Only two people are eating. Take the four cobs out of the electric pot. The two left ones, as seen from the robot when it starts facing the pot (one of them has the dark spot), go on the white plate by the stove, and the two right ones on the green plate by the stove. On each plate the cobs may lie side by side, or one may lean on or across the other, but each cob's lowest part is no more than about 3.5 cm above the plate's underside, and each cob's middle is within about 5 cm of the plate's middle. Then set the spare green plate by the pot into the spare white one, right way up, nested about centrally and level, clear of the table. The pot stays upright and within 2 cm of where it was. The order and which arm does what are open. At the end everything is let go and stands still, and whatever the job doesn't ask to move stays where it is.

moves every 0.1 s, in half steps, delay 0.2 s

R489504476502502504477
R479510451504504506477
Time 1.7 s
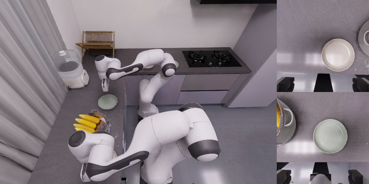C548 R436704455503600502495498600078e554647460 L440699305498600498495502600078e557616311

R466518419508508508491
R460520411510510510510
R451520395510510514500
R449520385512512514500
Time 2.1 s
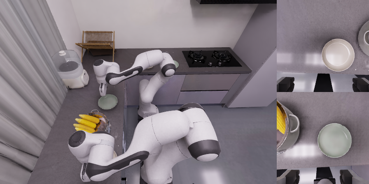C548 R431707441497600507501493600055e550645458 L440699305498600498495502600078e557616311

R445524381512512514500
R445522383512512514500
R443520386512512514500
R445520385514512514500
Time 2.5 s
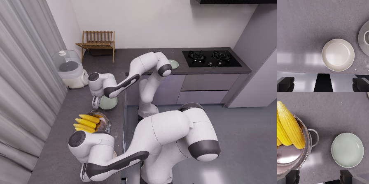C548 R419712414486598517511485598055e534641451 L440699305498600498495502600078e557616311

R443522380514512514500
R443522382514512516500
R445520385512512516500
R447520387512512514500
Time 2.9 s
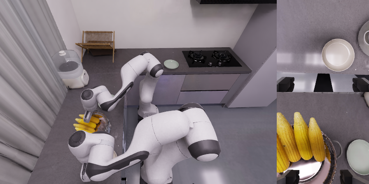C548 R408717389477594527522478595055e513641446 L440699305498600498495502600078e557616311

R453516401512512512500
R456514415510510510500
R468508437508506508500
R477504449506506506500
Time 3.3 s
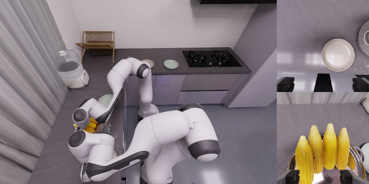C548 R399721370471589535530474592055e491645442 L440699305498600498495502600078e557616311

R489500476504504504500
R494500492
hold
hold
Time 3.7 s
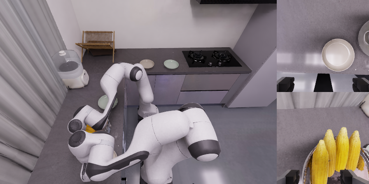C548 R397722365470588537533473590055e483649439 L440699305498600498495502600078e557616311

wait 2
R496520508500498510500
R490542514502496518500
R485562522501496520500
R481562522502498518500
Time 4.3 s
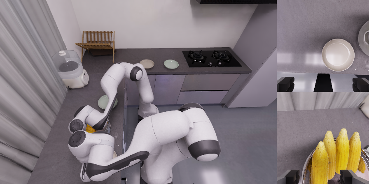C548 R396726366464586537533474591055e484648439 L440699305498600498495502600078e557616311

R479546519502498510500
R482540514
R482528510
R484524508
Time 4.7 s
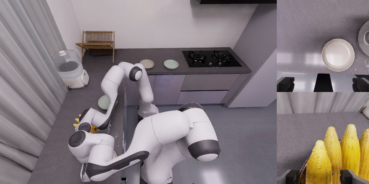C548 R392737371457582538534476591055e482649440 L440699305498600498495502600078e557616311

R492514504
R498506500
hold
hold
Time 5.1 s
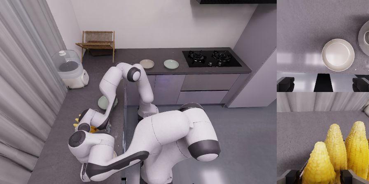C548 R391740372457582538534476591055e481650440 L440699305498600498495502600078e557616311

R500500498498502502460
R500500498498502502460
R500500500500500500461
R500500500500500500463
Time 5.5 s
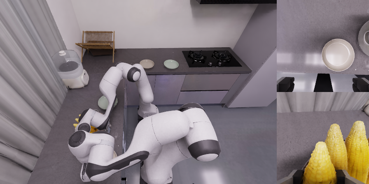C548 R391739372457582538534476591037e481650440 L440699305498600498495502600078e557616311

R500500500500500500463
R500500500500500500463
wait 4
R504474502500500496490
R506448506500500490490
R512408512498500482490
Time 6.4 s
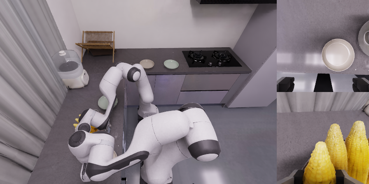C548 R391739372457582538534476591037e482649440 L440699305498600498495502600078e557616311

R516390516497500478490
R517390542495498476490
R518398568493496474490
R515434608489494476490
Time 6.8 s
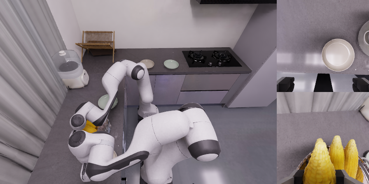C548 R394718376469588536530473592037e491645443 L440699305498600498495502600078e557616311

R515464628489492480490
R512494640488490484490
R510502636486488486490
R510502636484490488490
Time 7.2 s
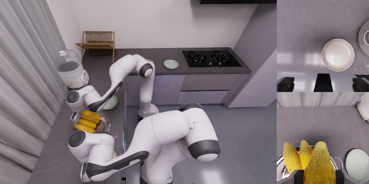C548 R396709402482594529521475595037e507640447 L440699305498600498495502600078e557616311

R510502638486490488490
R512500636486490486490
R513498634486490486490
R516498638486490486490
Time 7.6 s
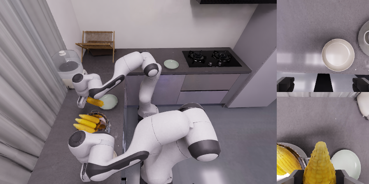C548 R398710431490598519512482598037e518639450 L440699305498600498495502600078e557616311

R520500637488490488490
R527500633488492488490
R531500633488492488490
R539500633490492486490
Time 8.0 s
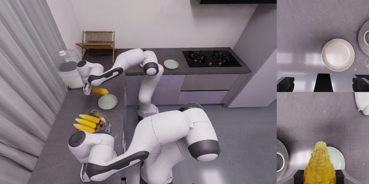C548 R403710465500600510504490599037e522639454 L440699305498600498495502600078e557616311

R543500631490494488490
R549500627492494488490
R553500629494494488490
R561502628494496486490
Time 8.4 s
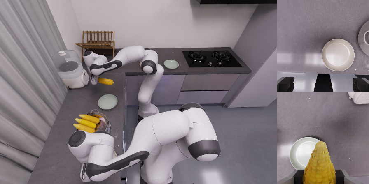C548 R413711493509600504499497600037e522639457 L440699305498600498495502600078e557616311

R563502624494496488490
R571502618496496488490
R577502616498496488490
R585506610500498488490
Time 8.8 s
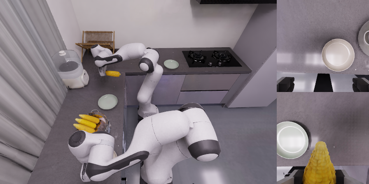C548 R426712516517599501497500600037e522639460 L440699305498600498495502600078e557616311

R587506608500500490490
R593506602500498488490
R595506601500498486490
R597508601500498484490
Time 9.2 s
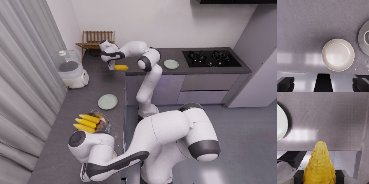C548 R445714539525597501496500600037e522639463 L440699305498600498495502600078e557616311

R599510599500498484490
R604510597500496482490
R604510595501496480490
R604512593501496478490
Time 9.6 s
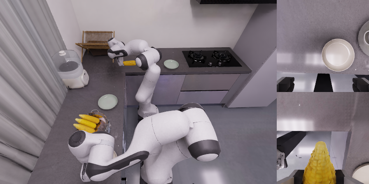C548 R468716559537593502495500600037e519639467 L440699305498600498495502600078e557616311

R606514591503496478490
R594512578503496480490
R584508566500496484490
R559506550500496486490
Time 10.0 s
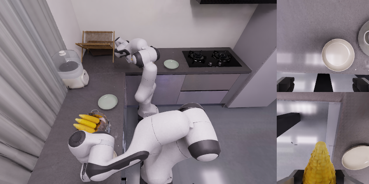C548 R490720577551586504493500600037e515640472 L440699305498600498495502600078e557616311

R545504539500498490490
R519500521
R506496508
R498496502
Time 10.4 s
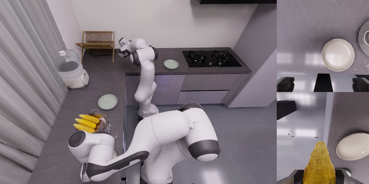C548 R500721585557582504492501600037e512641476 L440699305498600498495502600078e557616311

hold
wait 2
R507510524500496504490
R515522546500494508490
R524542579498492514490
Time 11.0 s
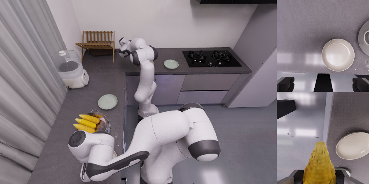C548 R500721586556583505490501600037e511642478 L440699305498600498495502600078e557616311

R526550591496490518490
R525552603495488520490
R529552605495488520490
R527554607495488522490
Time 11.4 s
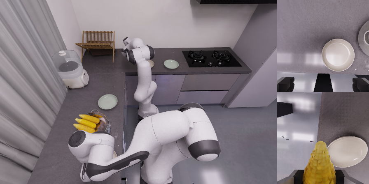C548 R506731603545589507483501599037e504646489 L440699305498600498495502600078e557616311

R527554609495488522490
R525558599495488520490
R522564589498490516490
R512574560498494512490
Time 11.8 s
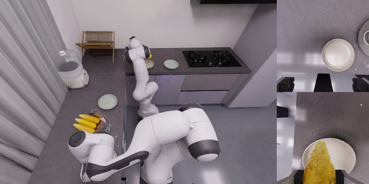C548 R512743625531595507474501597037e499657506 L440699305498600498495502600078e557616311

R507578544500496508490
R501572522
R502564512
R500550502
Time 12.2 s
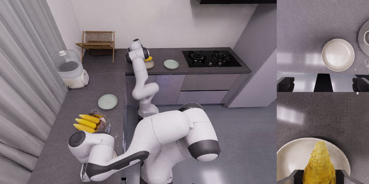C548 R514759634525596507471501596037e498667517 L440699305498600498495502600078e557616311

R500538502
R500518502
R500504502
hold
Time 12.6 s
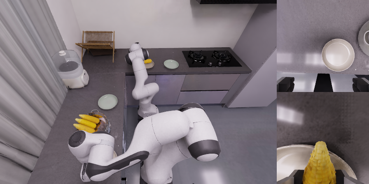C548 R514767634525596507470501596037e498671520 L440699305498600498495502600078e557616311

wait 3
R500500500500500502518
R500500500500500502518
R502500500500498500518
hold
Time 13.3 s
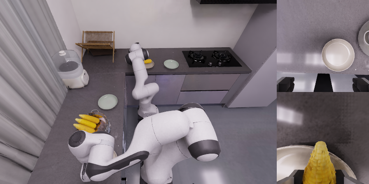C548 R514767634525597508471500596053e498671520 L440699305498600498495502600078e557616311

hold
hold
hold
hold
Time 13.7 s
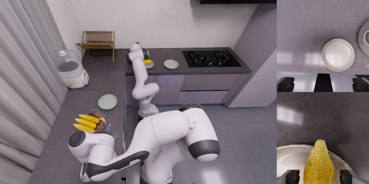C548 R514767634525597508470500595055e498671520 L440699305498600498495502600078e557616311

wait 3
R494478498
R488458496
R480424491
R476410487
R463400469498504500500
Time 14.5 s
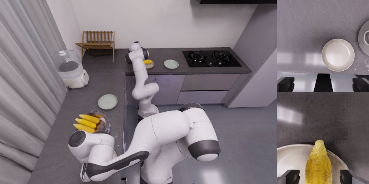C548 R512759634525597508470500595055e498667517 L440699305498600498495502600078e557616311

R451398451
R434416422498506498500
R427436402500510498500
R423458390500510498500
